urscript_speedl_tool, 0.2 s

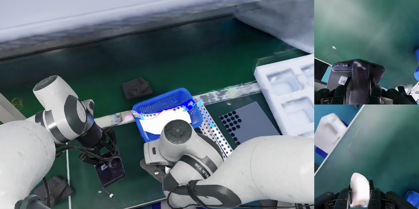R 45 975 257, -2 100 1, -78 -3 62, 29. L -163 896 263, 34 89 -30, 66 0 75, 37. Camera 1045, 0 89 46, 100 0 0

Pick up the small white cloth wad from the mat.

speedl(in_tool([0.079, 0.062, -0.090, -0.22, -0.02, -0.01]), a=5) # right
rq_move(254) # right
speedl(in_tool([0.000, 0.000, 0.000, 0.00, 0.00, 0.00]), a=5) # left
rq_move(255) # left
